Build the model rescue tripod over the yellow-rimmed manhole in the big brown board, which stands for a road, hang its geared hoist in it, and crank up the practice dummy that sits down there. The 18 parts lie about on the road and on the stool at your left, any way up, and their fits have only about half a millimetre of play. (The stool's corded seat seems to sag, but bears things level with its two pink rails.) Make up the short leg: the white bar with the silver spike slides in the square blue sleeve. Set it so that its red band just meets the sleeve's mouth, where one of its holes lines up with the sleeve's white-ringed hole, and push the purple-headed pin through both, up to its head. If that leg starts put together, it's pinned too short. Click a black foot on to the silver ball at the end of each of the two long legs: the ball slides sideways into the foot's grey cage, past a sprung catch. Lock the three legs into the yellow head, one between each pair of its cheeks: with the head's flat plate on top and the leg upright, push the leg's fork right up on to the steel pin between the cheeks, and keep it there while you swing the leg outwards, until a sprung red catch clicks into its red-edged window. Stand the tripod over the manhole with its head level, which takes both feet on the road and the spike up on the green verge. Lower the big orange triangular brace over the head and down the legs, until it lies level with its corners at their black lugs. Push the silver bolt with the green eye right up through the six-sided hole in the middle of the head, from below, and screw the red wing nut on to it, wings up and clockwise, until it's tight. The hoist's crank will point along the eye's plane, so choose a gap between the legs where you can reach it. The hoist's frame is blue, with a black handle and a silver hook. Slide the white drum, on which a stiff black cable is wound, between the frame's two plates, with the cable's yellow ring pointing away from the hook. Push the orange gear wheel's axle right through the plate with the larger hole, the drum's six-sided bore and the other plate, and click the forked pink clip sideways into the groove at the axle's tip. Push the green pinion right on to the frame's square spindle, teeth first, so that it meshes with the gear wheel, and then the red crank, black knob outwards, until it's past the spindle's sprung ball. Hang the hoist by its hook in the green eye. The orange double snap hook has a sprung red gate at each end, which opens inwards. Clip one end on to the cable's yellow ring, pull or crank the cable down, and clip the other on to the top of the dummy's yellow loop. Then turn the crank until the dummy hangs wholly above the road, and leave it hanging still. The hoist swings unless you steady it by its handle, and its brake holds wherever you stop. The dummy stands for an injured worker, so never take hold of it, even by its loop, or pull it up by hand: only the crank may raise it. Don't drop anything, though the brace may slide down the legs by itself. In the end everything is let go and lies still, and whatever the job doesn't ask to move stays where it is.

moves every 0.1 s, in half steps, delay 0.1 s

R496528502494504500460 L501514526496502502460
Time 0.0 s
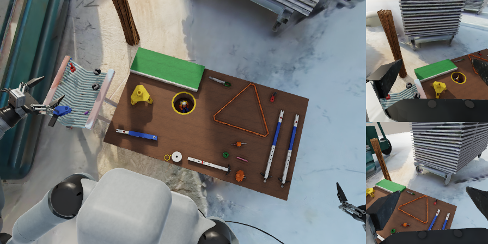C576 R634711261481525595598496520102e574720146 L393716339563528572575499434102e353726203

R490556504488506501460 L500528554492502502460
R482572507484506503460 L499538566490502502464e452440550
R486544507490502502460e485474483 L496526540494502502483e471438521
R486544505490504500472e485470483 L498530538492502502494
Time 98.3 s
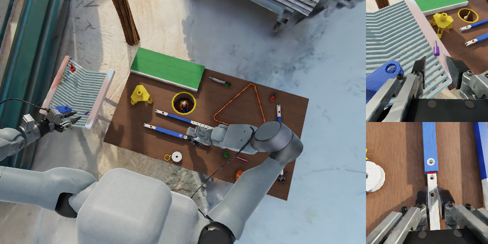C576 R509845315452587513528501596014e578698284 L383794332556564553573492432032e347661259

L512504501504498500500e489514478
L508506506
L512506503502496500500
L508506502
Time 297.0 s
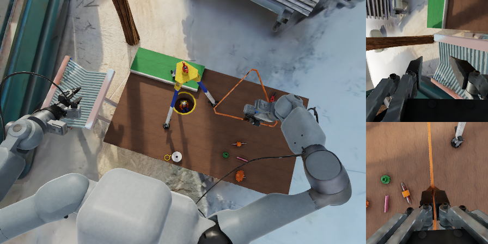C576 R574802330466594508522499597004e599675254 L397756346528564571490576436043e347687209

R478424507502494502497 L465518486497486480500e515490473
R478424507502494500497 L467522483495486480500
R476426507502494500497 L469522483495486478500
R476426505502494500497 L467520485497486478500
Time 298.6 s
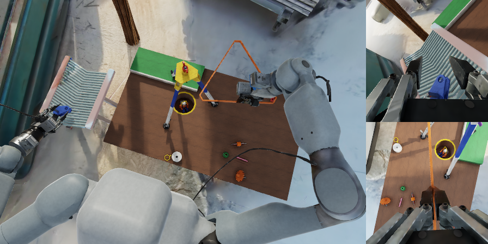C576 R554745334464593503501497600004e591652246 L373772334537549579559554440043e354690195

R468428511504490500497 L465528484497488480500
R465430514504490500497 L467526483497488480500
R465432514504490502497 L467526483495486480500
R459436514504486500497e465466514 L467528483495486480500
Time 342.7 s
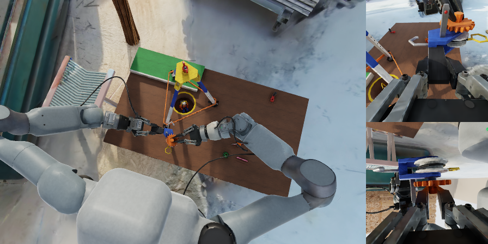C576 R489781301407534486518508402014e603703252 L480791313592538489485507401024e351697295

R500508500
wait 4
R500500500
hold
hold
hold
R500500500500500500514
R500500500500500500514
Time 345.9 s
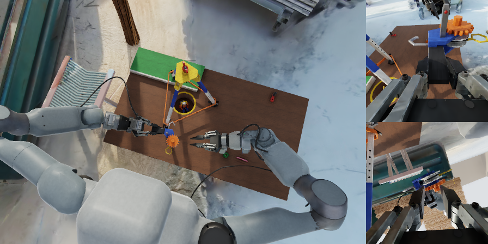C576 R512785300404527506485467407027e609702236 L483785311594531489484513402024e351698295

R522516495482514503500 L508488494e491510488
R528516499476520505500 Le493510488
R536524492472524503500
R536524490472524503500e503492482
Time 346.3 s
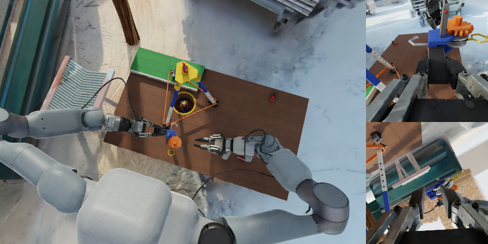C576 R517788300404526513475454415027e610701233 L484784311595530489485514402024e350699294

R532522491470524505500e501490488
R532522489470522505500
R532522493472522505500
R532522495472522505500
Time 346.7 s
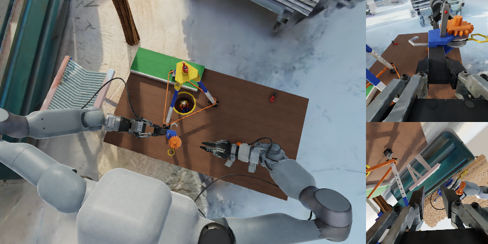C576 R524793298407527524465436432027e611700228 L484784311595531489485514402024e350699293

R534522492470524503500
R536522492470524503500
R532520493472524505500e501490484
R530520493472524505500e501488488
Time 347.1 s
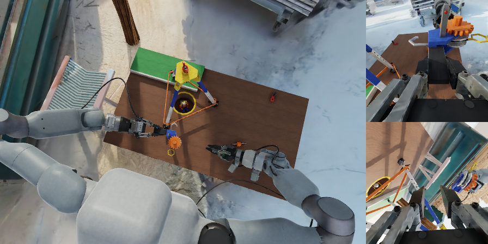C576 R532799297411531535456422457027e611700223 L484784311595531489485514402024e350699293

R532522491472522505500
R532520493472522505500
R530518495474522503500 Le496508492
R526514495478518503500 Le496508492
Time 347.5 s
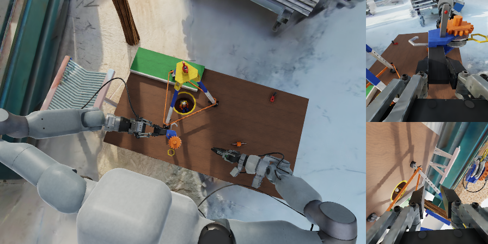C576 R539803296416536541453415478027e612698220 L483784311595531489484514402024e350699293

R516508495484514505500
R508504500492508502500
R508504498492506502500
R508504500492508502500
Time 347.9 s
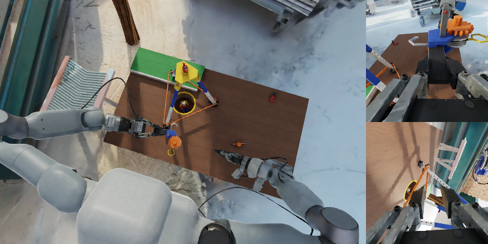C576 R541805295418538543453412489027e612698216 L484784311595531489485514402024e349700292

R510504500492508502500
R508502500492506502500
R506502500492506502500
R508504500494508500500
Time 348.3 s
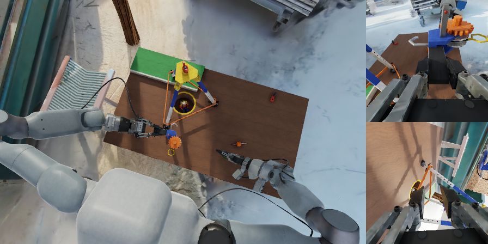C576 R544807295420540545454412497027e612698215 L484784311595531489485514402024e349700292

R506504500494506500500
R502498500
R500496502
hold
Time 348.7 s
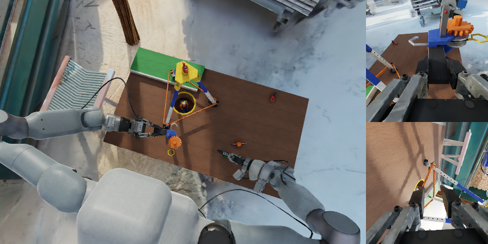C576 R545807294421541545454411500027e612698213 L484784311595531489485514402024e349700292

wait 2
R512506499488512505500 L500500500
R526516497476522505500 L498498500
R532522491472522505500 L498498500
R530520493472522505500 L500500500
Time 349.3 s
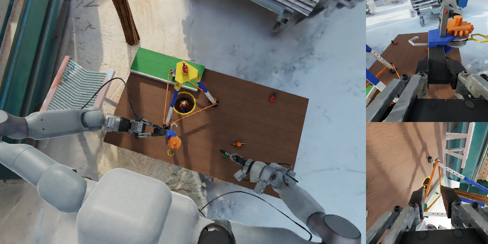C576 R549810293425545549457411517027e611698211 L483784311595531489484514402024e349700292

R532522495472522503500
R532520493472522503500
R532518493472522505500
R532520493472524505500
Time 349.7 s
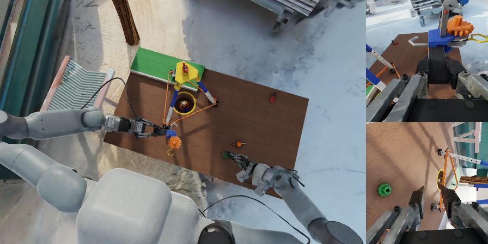C576 R556815292432554550465416542027e611697206 L483784311595531490485514402024e349700292

R532522495472524503500
R532520493472522503500
R530518493472522505500
R532520495472522505500
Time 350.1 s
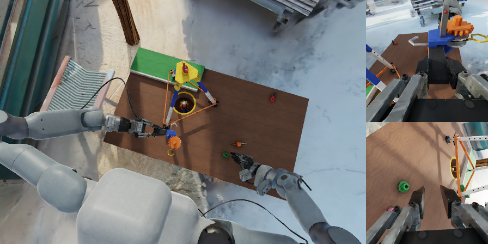C576 R563820290439562549477427564027e611697203 L483784311595531489485514402024e349700292

R534522494472522503500
R538524494472522503500
R536522492472522503500
R538524492472522501500
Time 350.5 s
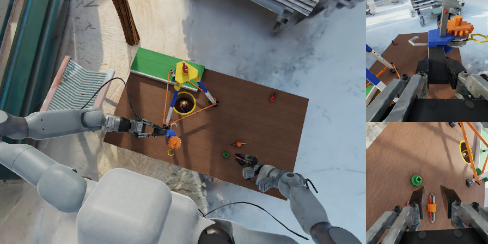C576 R569824288444570544491442581027e611696204 L483784311595531489485514402024e349700292

R536524494472522501500
R538524496472522503500
R538524494472522503500
R542524492472522501500 Le496508492
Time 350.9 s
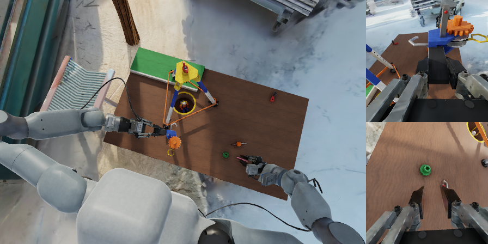C576 R576829286449578537509462592027e611694209 L483784310595531489484514402024e349700292

R540524492472522501500 Le496508492
R540524494472522501500
R526516497482512501500
R524516495484510501500
